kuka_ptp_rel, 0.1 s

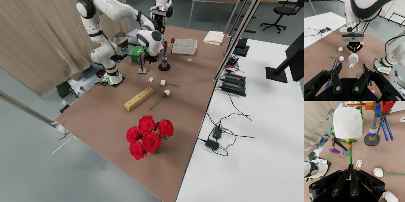R joints -9 -8 19 -132 26 102 -111, 370 -353 257, -38 33 -87, 89 40 -24, 6. L joints -38 18 -31 -97 -3 156 1, 344 -204 417, 15 -69 -71, -89 -41 21, 76. Camera 871 -1132 882, -33 50 -80, 86 50 -5

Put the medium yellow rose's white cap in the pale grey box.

R: PTP_REL {A1 -0.07, A2 -0.01, A3 0.07, A4 -0.01, A5 0.09, A6 -0.02, A7 -0.09}
R: GRIP(0.1)
L: PTP_REL {A1 -0.03, A2 -0.02, A3 0.01, A4 -0.09, A5 -0.02, A6 0.11, A7 -0.02}
L: GRIP(75.8)
